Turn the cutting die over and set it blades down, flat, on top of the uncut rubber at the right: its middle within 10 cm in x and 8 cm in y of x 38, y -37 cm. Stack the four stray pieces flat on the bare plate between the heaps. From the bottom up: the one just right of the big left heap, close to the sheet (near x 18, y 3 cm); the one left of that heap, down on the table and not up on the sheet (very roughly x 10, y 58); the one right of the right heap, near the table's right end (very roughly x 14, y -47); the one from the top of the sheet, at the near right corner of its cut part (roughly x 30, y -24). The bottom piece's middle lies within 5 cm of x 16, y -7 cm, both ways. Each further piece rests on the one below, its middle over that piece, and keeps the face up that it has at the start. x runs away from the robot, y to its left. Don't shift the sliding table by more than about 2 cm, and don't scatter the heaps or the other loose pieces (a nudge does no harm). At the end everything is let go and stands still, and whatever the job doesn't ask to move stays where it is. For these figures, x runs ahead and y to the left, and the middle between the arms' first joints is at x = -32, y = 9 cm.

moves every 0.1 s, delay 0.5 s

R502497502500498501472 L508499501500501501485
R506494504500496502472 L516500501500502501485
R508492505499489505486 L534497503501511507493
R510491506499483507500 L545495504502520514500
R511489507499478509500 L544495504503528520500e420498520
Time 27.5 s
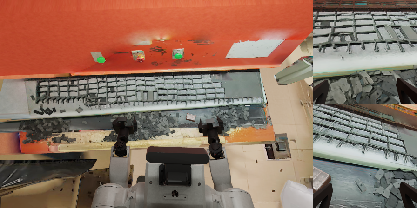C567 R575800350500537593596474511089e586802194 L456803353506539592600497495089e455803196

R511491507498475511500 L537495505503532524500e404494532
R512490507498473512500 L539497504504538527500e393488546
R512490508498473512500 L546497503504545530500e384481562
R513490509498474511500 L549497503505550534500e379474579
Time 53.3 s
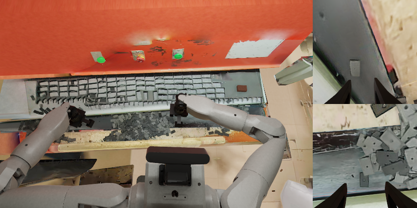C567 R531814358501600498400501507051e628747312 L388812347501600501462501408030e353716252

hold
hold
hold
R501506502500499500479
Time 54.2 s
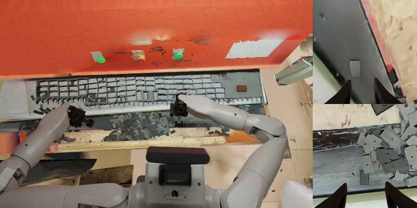C567 R531813359500600499400500507045e628746312 L388812347501600501462501408030e353716252

R500509499
R499507500
R500507499
R500506499
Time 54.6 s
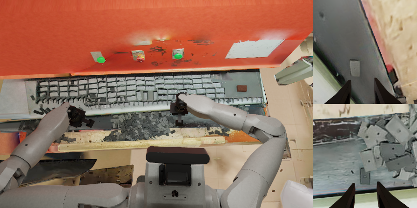C567 R532816361499600501400499505029e628747312 L388812347501600501462501408030e353716252

R500505498
R500504498
R500503499
R500502499
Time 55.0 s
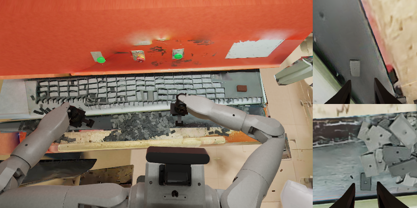C567 R532819362499600501400499505029e627748312 L388812347501600501462501408030e353716252

R500502499
R500502499
hold
hold
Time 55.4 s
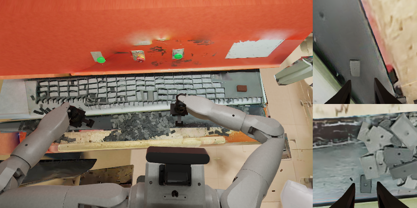C567 R532820362500600500400499505029e627749312 L388812347501600501462501408030e353716252

hold
R500501500500500500495 L502505502
R500502500500500500495 L503511504
R500502500500500500495 L505515504
R499501499499500500495 L505515503
R499501499499500500495 L503512502
R498501500500500501495 L501509502
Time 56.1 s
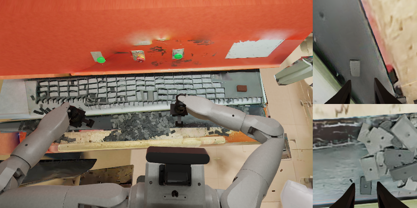C567 R532820361500600500400500504028e627749312 L388813347501600501462501408030e353717252

R498501499500500501495 L500506501
R498501499500500501495 L499505501
R499500499500500501495e500504497 L499504501
R500499498500500500495 L499504501
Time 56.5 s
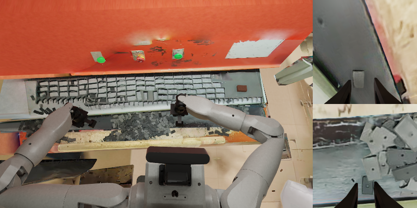C567 R533820361501600500400501504021e627749312 L390818348501600500461501408030e354720254

R502493496499500500495 L500503501
R504485497499500500507 L500503500
R515474495 L499502500
R527467496 L499503500
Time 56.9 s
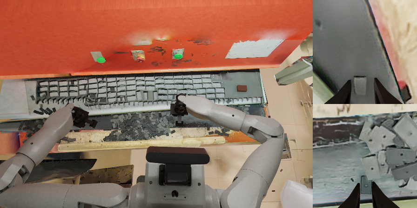C567 R532820362500600500400500504016e627749312 L390820348501600501461501408030e354722255

R544474498 L499503501
R554487497 L500502501
R548502495 L500502500
R539512494 L499503500
